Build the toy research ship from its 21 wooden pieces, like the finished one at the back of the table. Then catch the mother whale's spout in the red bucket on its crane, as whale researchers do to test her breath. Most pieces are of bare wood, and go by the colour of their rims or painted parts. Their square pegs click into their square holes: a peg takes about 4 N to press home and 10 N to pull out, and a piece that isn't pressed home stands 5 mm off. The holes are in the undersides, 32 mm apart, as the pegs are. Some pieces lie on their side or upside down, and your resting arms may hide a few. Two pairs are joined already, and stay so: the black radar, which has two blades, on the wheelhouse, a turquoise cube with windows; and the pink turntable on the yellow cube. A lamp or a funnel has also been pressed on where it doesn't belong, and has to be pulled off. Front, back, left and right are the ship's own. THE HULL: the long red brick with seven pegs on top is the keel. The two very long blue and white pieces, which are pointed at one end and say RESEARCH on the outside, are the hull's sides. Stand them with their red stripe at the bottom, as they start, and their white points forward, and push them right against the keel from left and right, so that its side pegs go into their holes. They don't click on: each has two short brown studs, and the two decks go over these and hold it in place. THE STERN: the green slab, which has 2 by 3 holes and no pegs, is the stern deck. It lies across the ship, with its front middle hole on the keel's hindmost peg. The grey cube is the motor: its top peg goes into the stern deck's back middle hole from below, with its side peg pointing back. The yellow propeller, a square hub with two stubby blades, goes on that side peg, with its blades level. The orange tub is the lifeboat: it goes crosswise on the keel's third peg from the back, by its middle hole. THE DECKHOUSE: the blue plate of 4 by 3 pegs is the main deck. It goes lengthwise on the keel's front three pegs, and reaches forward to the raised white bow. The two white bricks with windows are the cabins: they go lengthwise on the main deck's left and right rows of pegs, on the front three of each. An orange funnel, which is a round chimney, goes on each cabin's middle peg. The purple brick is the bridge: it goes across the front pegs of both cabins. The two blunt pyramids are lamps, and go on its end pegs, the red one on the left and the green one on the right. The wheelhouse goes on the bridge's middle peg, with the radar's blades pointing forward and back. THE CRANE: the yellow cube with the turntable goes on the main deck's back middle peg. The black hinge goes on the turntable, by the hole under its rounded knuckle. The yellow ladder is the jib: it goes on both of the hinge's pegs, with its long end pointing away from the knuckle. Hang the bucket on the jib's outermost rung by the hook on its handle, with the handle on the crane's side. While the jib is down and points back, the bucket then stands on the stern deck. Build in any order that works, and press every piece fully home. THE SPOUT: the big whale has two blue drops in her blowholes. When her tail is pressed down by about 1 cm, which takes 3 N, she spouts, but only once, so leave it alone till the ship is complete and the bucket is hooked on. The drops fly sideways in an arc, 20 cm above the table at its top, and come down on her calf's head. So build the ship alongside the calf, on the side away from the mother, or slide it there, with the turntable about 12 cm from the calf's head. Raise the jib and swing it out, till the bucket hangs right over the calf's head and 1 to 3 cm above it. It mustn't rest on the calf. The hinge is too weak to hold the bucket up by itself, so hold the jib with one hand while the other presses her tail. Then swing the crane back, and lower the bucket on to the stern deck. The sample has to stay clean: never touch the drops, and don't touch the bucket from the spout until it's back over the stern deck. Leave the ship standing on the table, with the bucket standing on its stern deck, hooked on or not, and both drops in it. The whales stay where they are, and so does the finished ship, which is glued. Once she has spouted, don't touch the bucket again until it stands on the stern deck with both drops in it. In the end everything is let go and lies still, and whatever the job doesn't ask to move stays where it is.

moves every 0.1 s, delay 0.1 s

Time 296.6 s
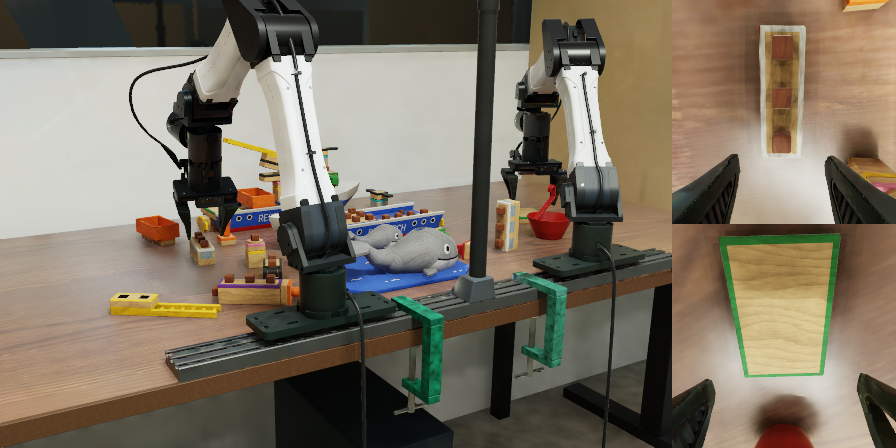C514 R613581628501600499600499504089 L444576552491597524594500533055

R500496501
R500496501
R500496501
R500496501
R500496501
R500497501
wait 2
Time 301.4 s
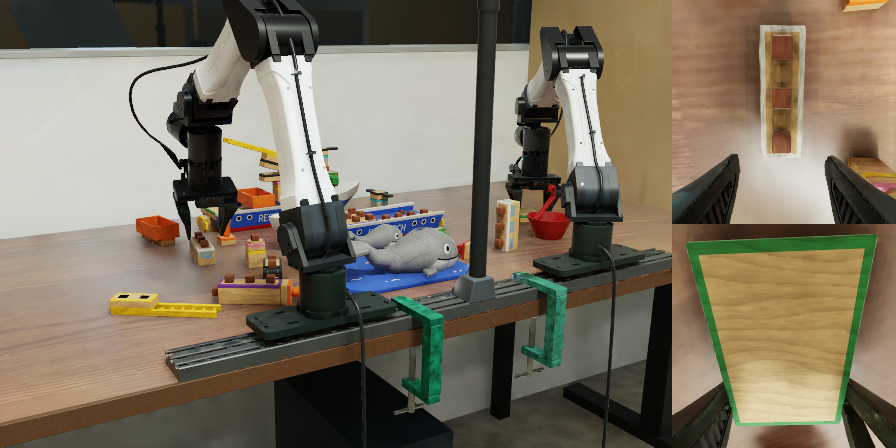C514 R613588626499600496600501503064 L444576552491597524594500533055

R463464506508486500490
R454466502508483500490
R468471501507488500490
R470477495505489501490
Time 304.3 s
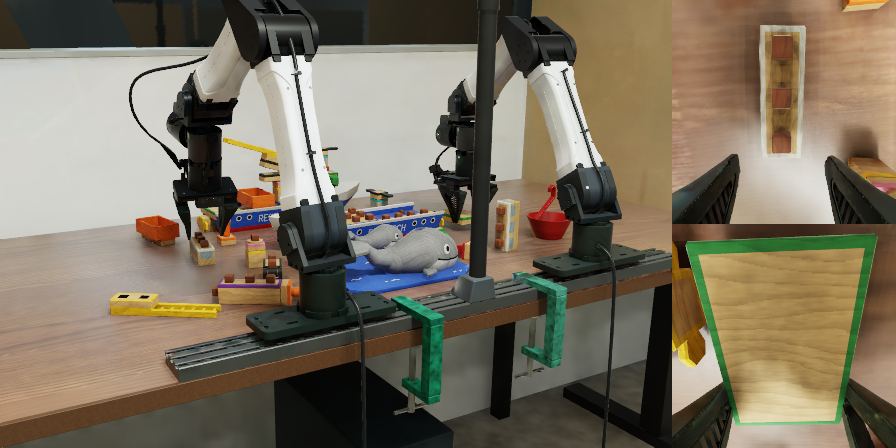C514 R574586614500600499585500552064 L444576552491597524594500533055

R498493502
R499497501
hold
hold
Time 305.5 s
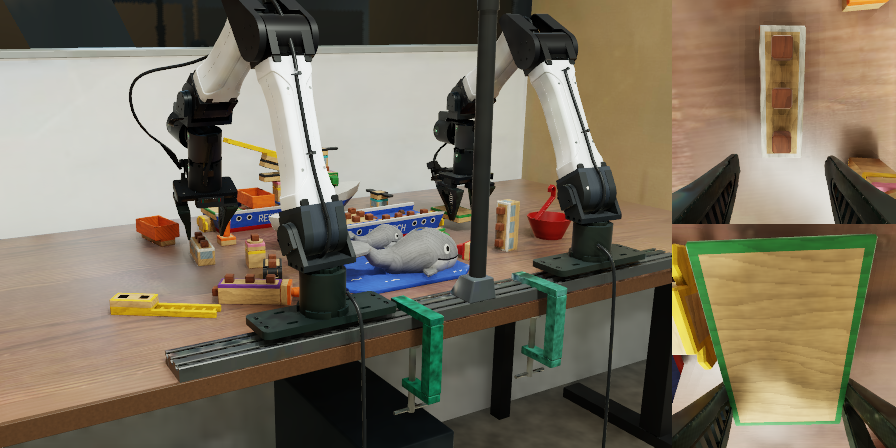C514 R572585615499600503586500552064 L444576552491597524594500533055

R497512493497500499490
R497512493497500499490
R496511494497500499490
R496510495497500499490
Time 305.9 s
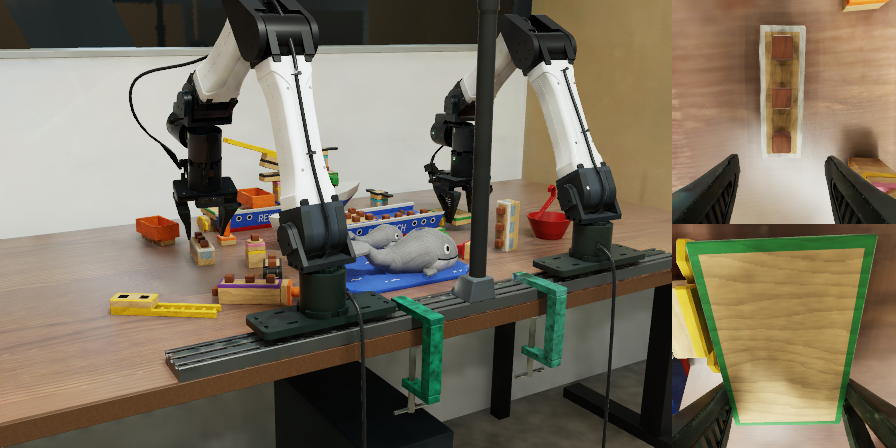C514 R571586614499600503585500552064 L444576552491597524594500533055

R497509495497500499490
R498509495497500499490
R499509496497500499490
R499509496497500499490
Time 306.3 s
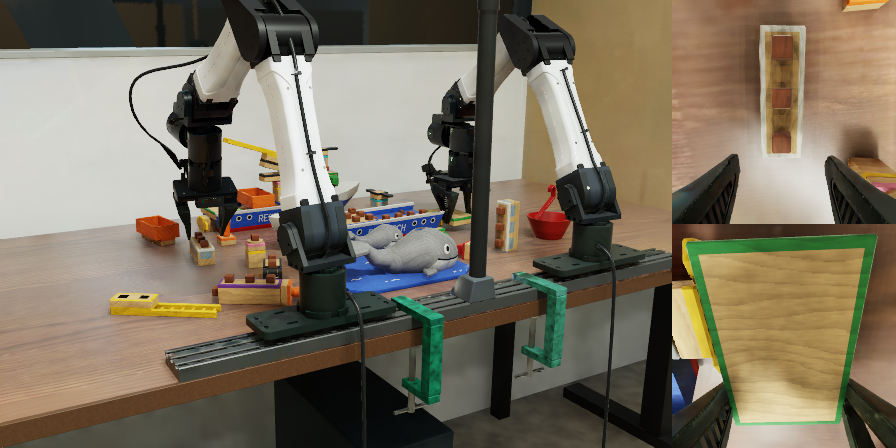C514 R570587613499600502585500552064 L444576552491597524594500533055

R500509496497500499490
R500509496497500499490
R500509497497500499490
R500509496497500499490
R500509497
R500508497
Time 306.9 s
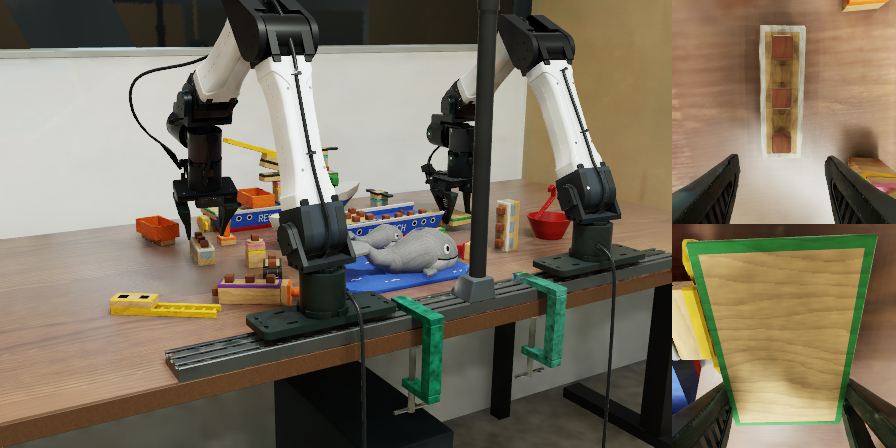C514 R569587613499600502586500552064 L444576552491597524594500533055

R500507498
R500503499
hold
hold
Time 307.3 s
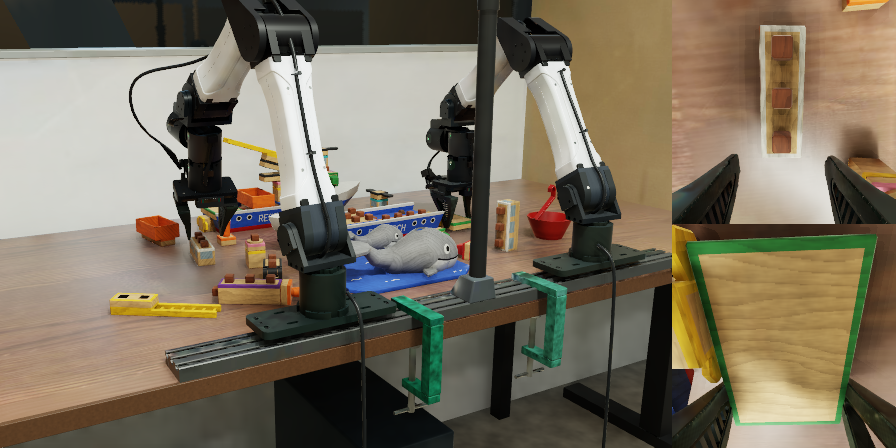C514 R570589612500600500586500552064 L444576552491597524594500533055

hold
R501494501
R503489503
R502482505
R501475508
R497465510503499502490
R493456511504499503490
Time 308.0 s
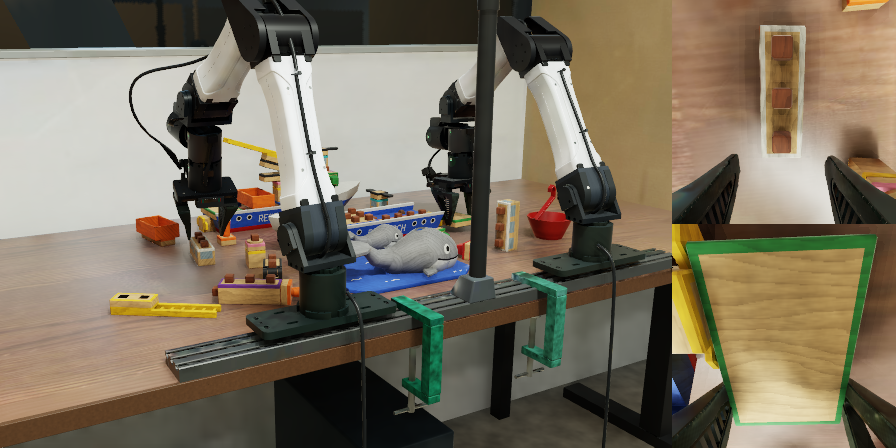C514 R570586611502600496586500552064 L444576552491597524594500533055

R483445509506500504490
R474436506507500504490
R462448501508499505490
R457465498508499506490
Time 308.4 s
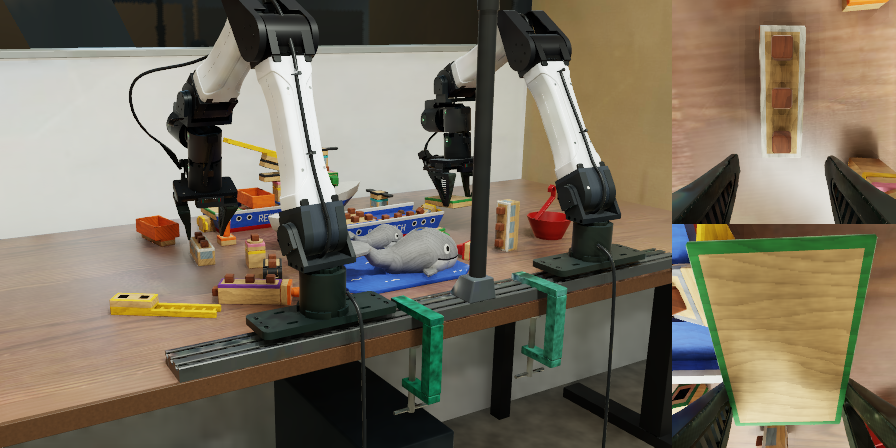C514 R565573611502600496585500553064 L444576552491597524594500533055

R467480496506502504490
R479490498504504503490
R486496501504504502490
R489500502504504501490
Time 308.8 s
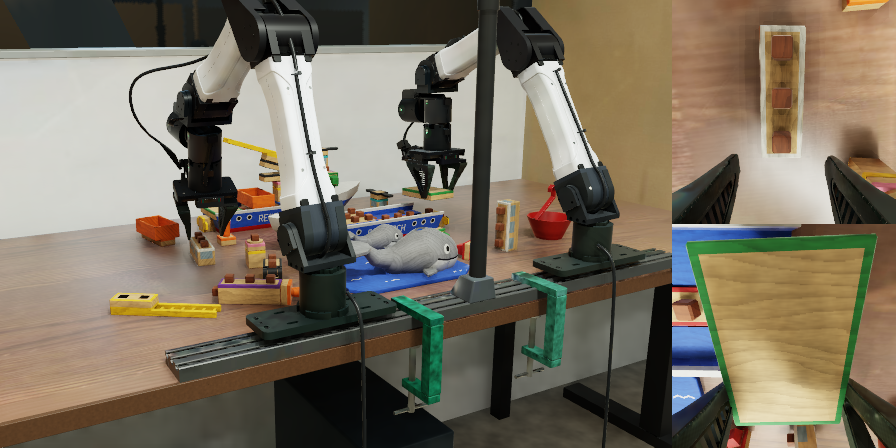C514 R556572608500600497584501554064 L444576552491597524594500533055

R491502502504503501490
R494505501503502501490
R498507500
R500508499
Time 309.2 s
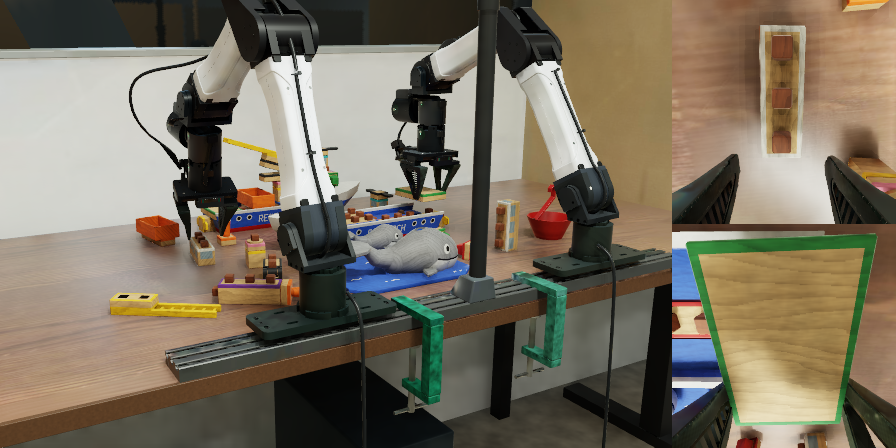C514 R552573608499600500584501554064 L444576552491597524594500533055

R499508499
R499509498
R499509498
R500508499
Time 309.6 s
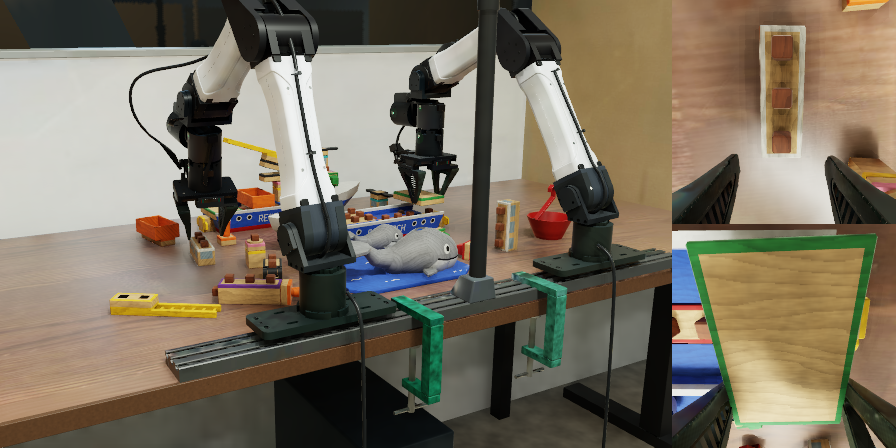C514 R551575608498600500584501554064 L444576552491597524594500533055

R502505500
R502503501
R502502501
R502502501
R502502501
R502502501
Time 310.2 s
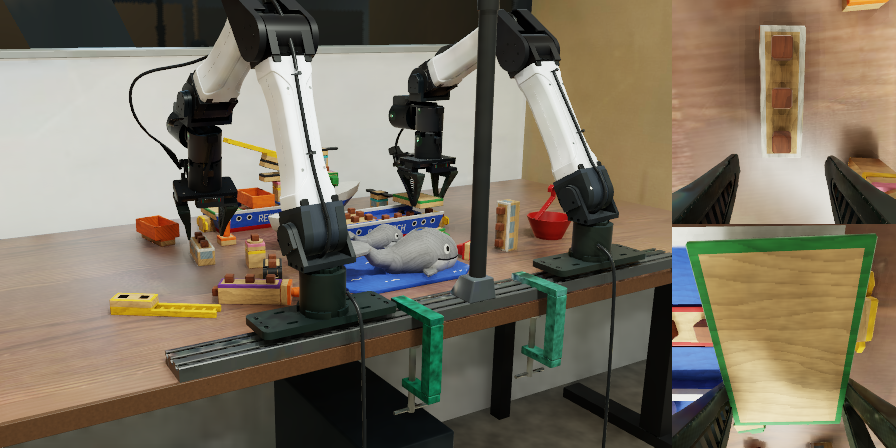C514 R551576607499600500585501553064 L444576552491597524594500533055

R502501501
R502501501
hold
hold
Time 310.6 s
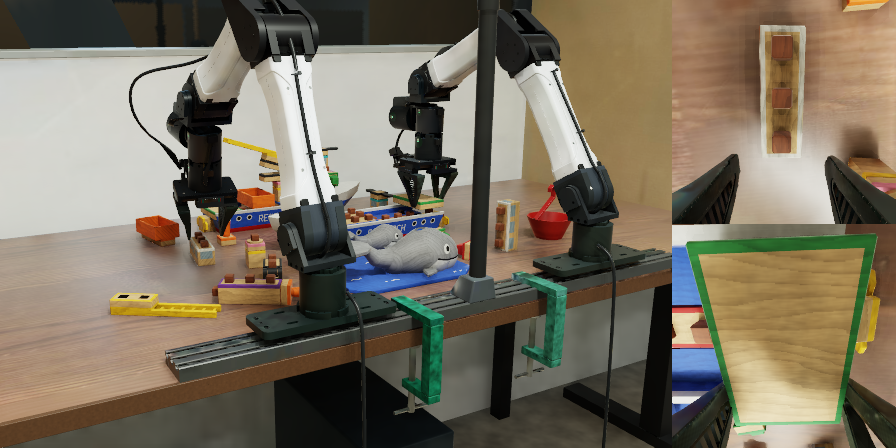C514 R551576607499600500585501553064 L444576552491597524594500533055

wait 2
R500500500500501500490
R499501499
R498502498500502500490
R498503497
R497503497500502499490
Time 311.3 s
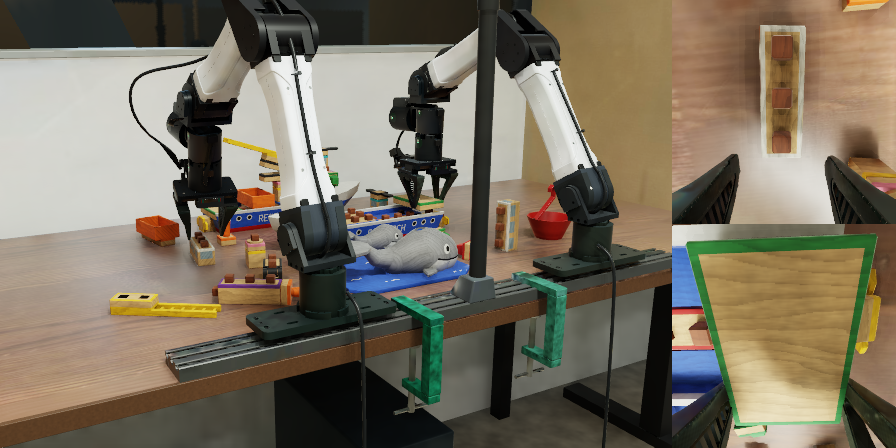C514 R551577607499600500586501551064 L444576552491597524594500533055

R496502497
R497502498
R498501499
R499501499
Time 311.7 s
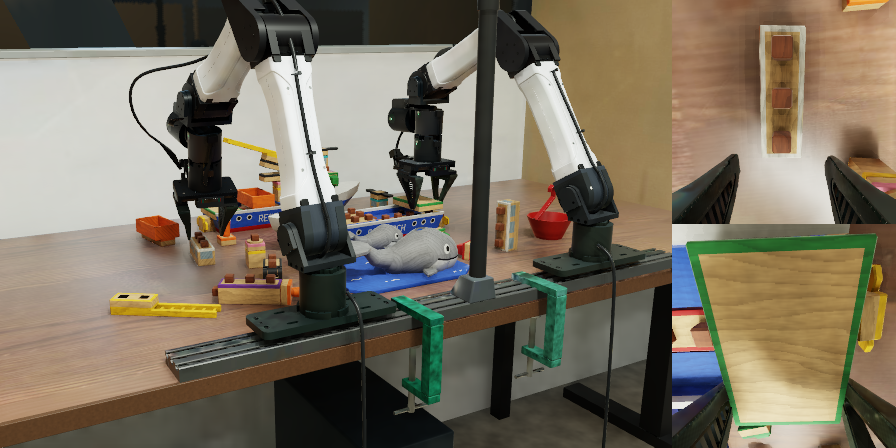C514 R551577606499600500587501550064 L444576552491597524594500533055

R499501499
R499501499
hold
hold
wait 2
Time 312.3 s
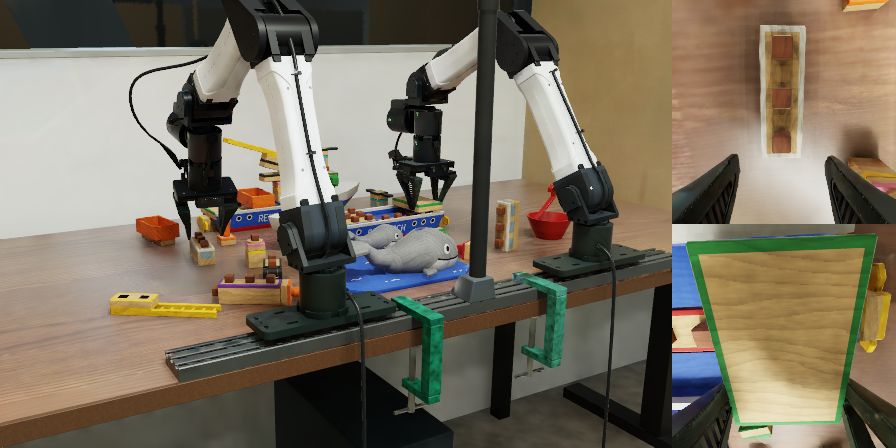C514 R550578606500600500587500550064 L444576552491597524594500533055

hold
R499501500
hold
R499502500
R499502500
R499502500
R500503500
R500503499
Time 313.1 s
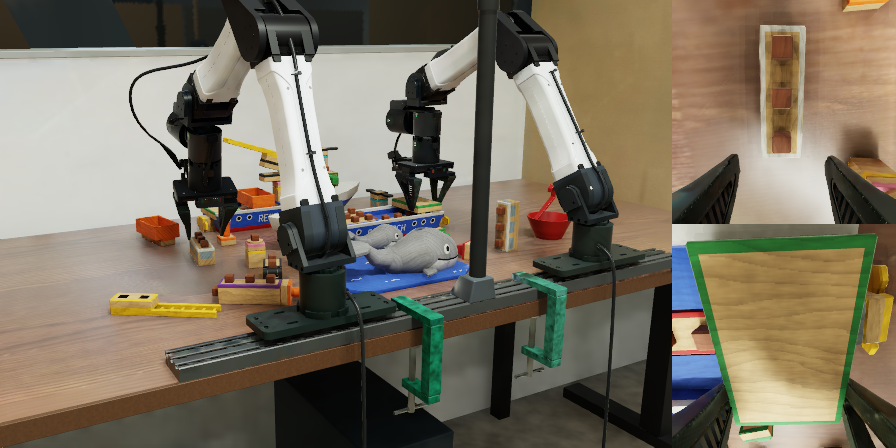C514 R550578606499600501587500550064 L444576552491597524594500533055

R501503499
R501503499
R500502500
hold
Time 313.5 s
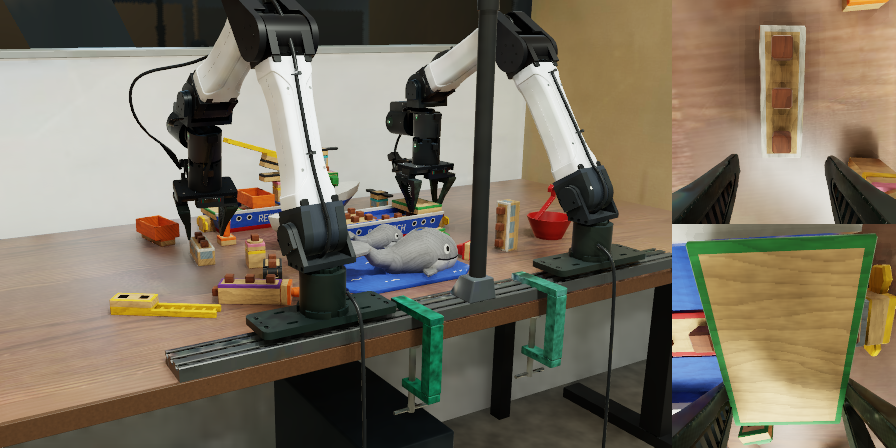C514 R550579606499600500587500550064 L444576552491597524594500533055

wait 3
R500497500
R500495500
R500492500
R500488500
R503484503
R506481505
R519480512
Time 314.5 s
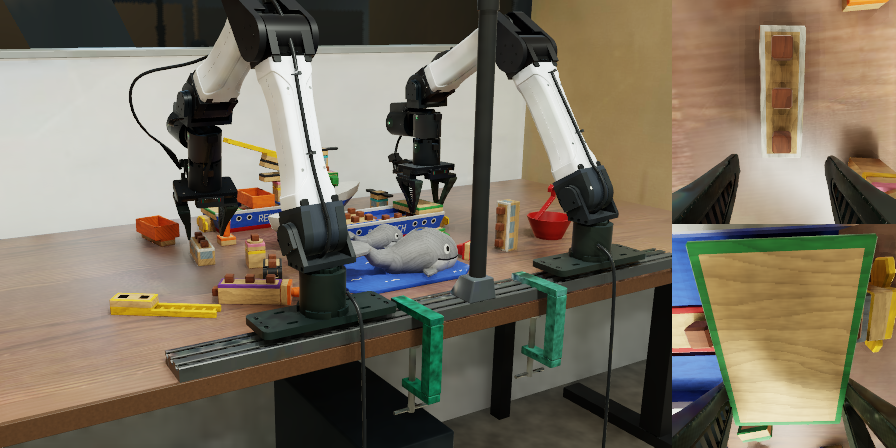C514 R551579605501600499587500550064 L444576552491597524594500533055

R531479516
R529479515
R533479515502499502490
R535481514502497502490
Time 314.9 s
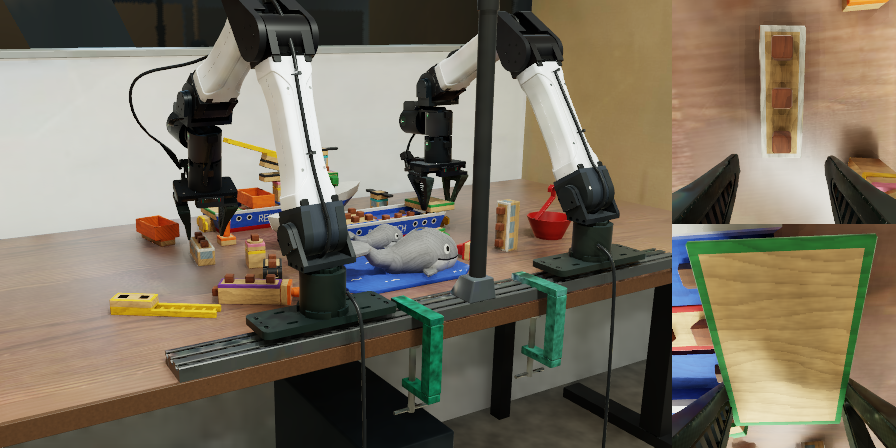C514 R559578609501600498588500548064 L444576552491597524594500533055

R537483513502497502490
R541487515503497502490
R539489515503497502490
R531490513503496502490
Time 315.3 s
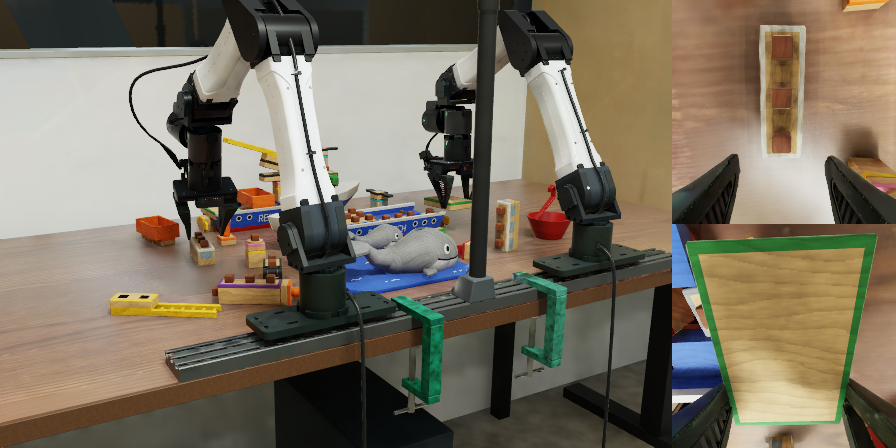C514 R570578612501600496588501548064 L444576552491597524594500533055

R521496512504496502490
R513502509504497502490
R510502506503497502490
R508503504
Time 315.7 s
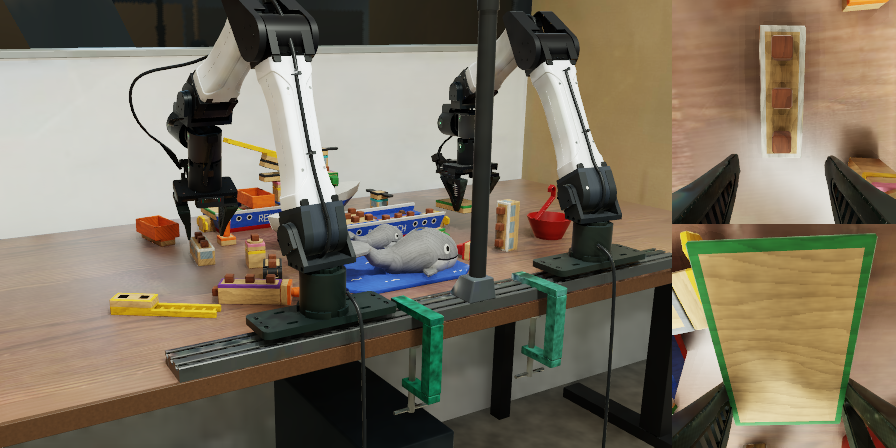C514 R575581615500600498587501549064 L444576552491597524594500533055

R506504503
R504505502
R504505501
R503506501
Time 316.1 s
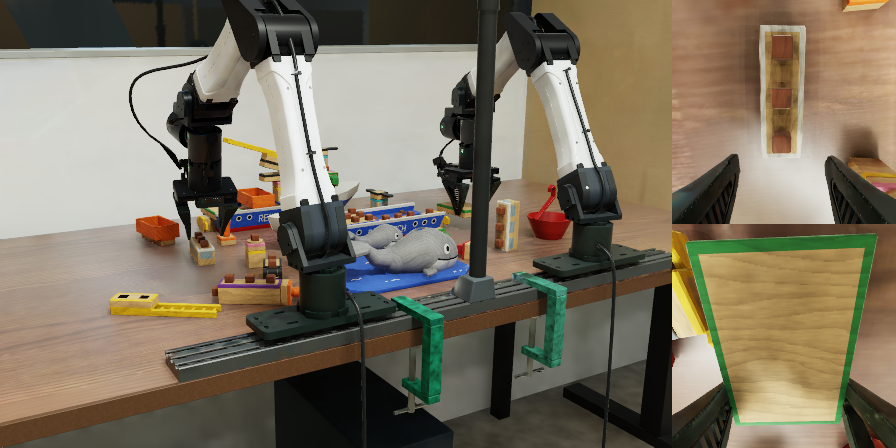C514 R576583616499600500587501550064 L444576552491597524594500533055

R503508500
R503509499
R503507499
R503504499
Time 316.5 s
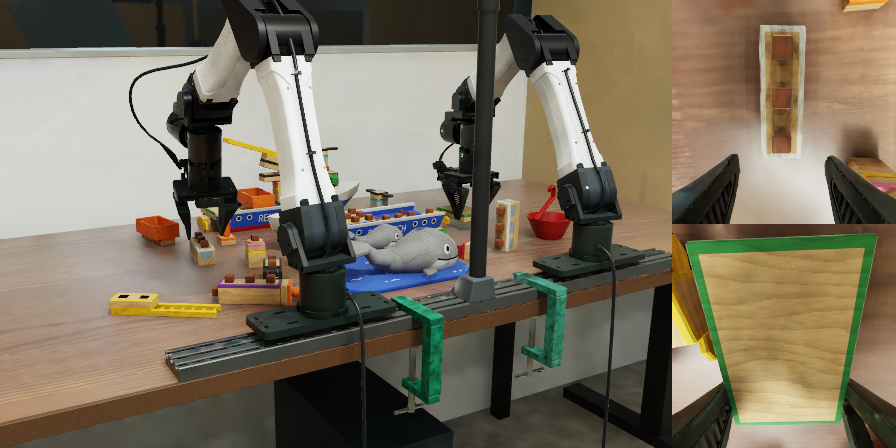C514 R576585616499600500587501550064 L444576552491597524594500533055

R502501500
R502500500
R502500500
R502500501
R502500500
hold
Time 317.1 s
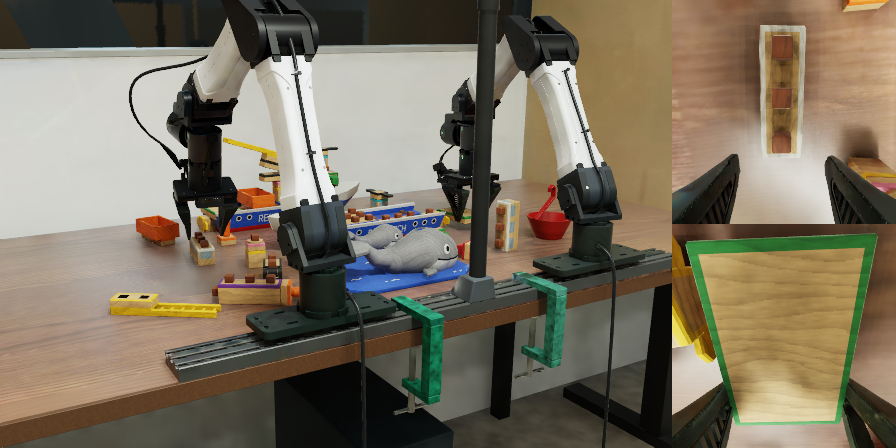C514 R576586616499600500586501550064 L444576552491597524594500533055

R502500501
hold
hold
hold
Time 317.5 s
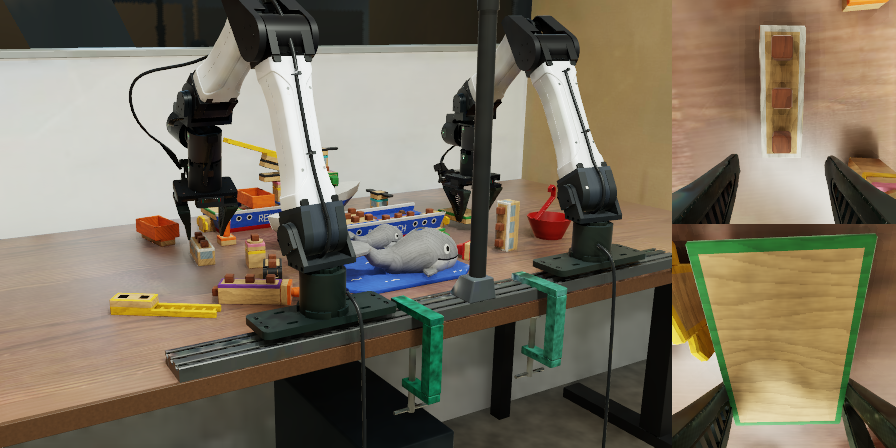C514 R577586616499600500586501551064 L444576552491597524594500533055

hold
R498502500
R497505501501500499490
R495507500
R494507497
R494505495
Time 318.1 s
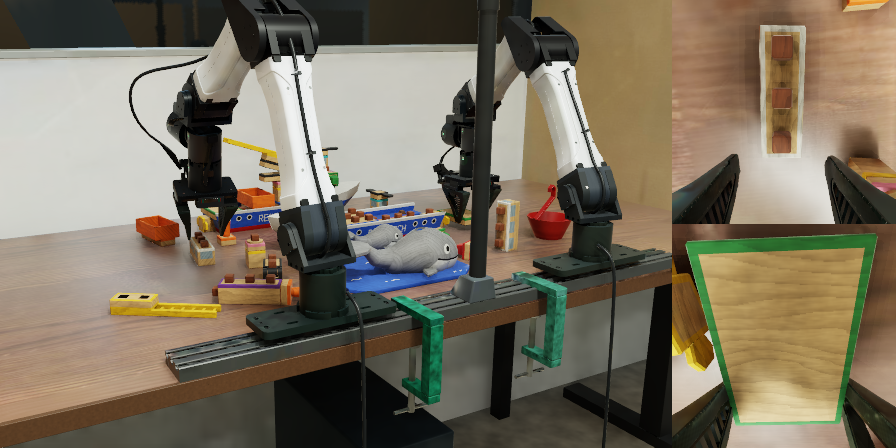C514 R577588617499600501586500551064 L444576552491597524594500533055

R492503494
R491502494
R491502493
R492501493
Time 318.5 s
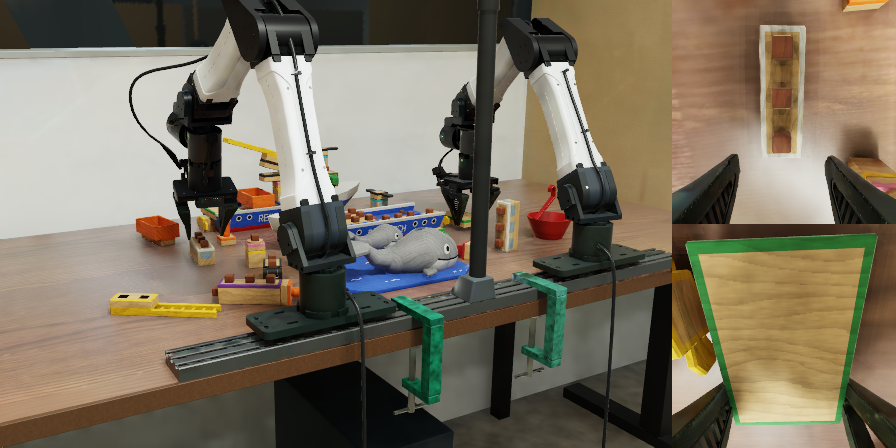C514 R576589616499600500586500551064 L444576552491597524594500533055

R493500492
R492498493
R492497494
R492495495
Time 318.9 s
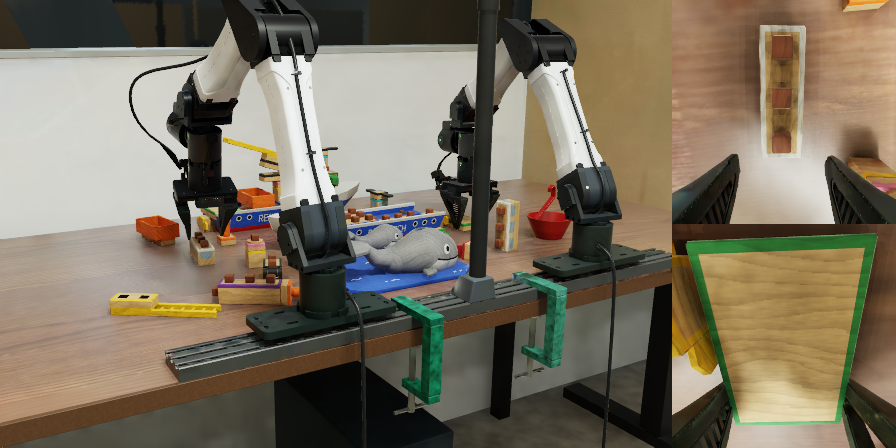C514 R575590614500600499586501551064 L444576552491597524594500533055

R492495494
R492495495
R492495495
R492495495
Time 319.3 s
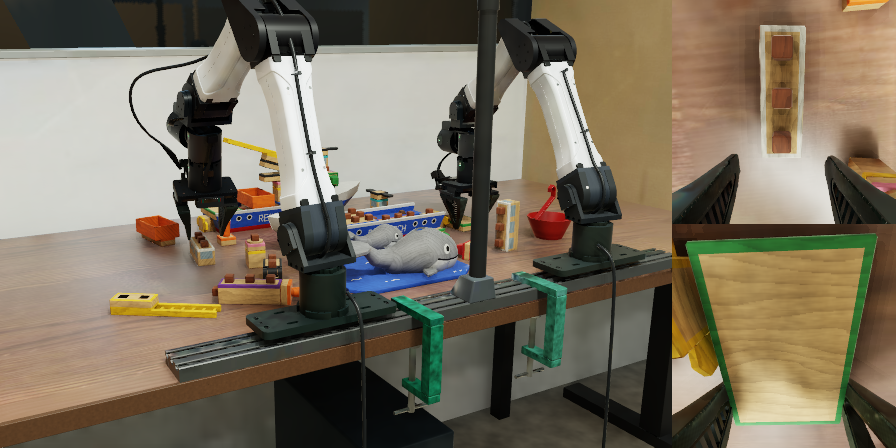C514 R575590614500600499587500550064 L444576552491597524594500533055

R492495495
R492495495
R493495496
R495495497
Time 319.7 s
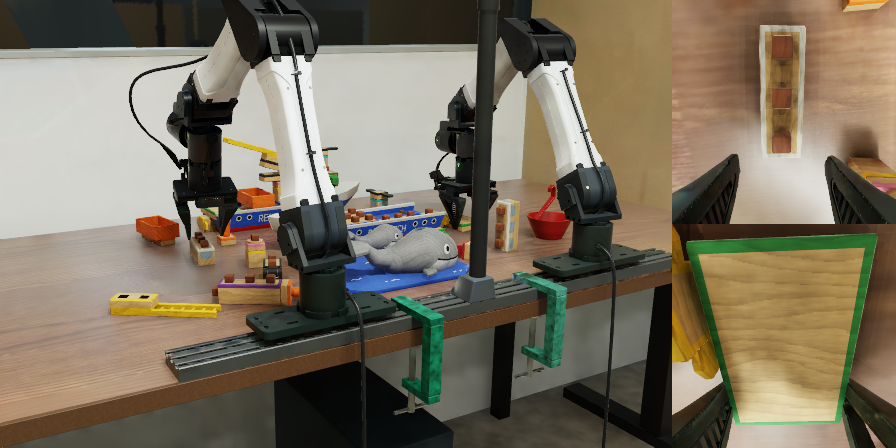C514 R574590613501600500587499550064 L444576552491597524594500533055

R498496500
R499496500
R499496501
R499496501
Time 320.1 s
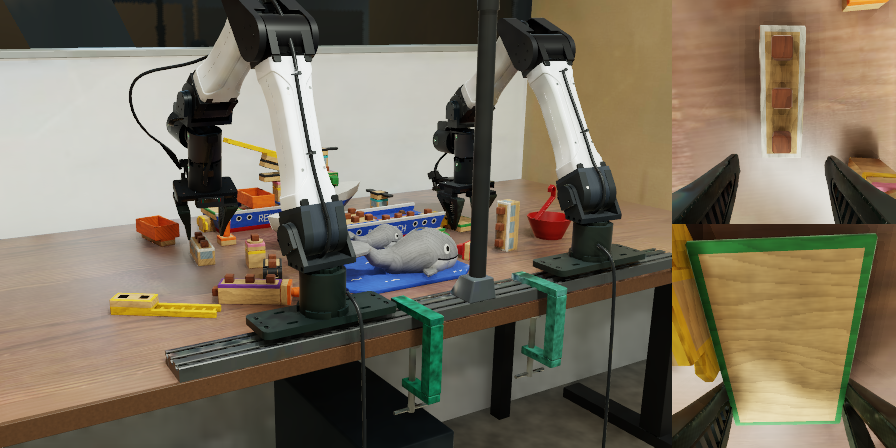C514 R574590612501600500586499550064 L444576552491597524594500533055

R499496502
R499496502
R500497502
R500498502
hold
